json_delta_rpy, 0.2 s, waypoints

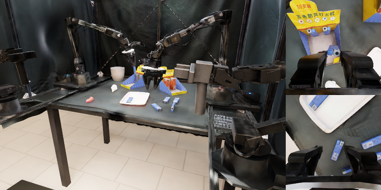R -155 -122 103, -8 18 -98, 85 -50 -16, 46. L 161 117 171, 26 -35 -90, -67 -74 9, 24. Camera -979 -378 350, 89 33 -32, 35 -94 0

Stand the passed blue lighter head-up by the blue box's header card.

{"right": {"position": {"x": -24.2, "y": -35.5, "z": -30.0}, "rotation": {"roll": -6.2, "pitch": -1.8, "yaw": -4.4}, "grip": 0.77}, "left": {"position": {"x": 34.1, "y": 23.2, "z": -30.0}, "rotation": {"roll": 3.5, "pitch": 1.1, "yaw": 7.3}, "grip": 0.00}}
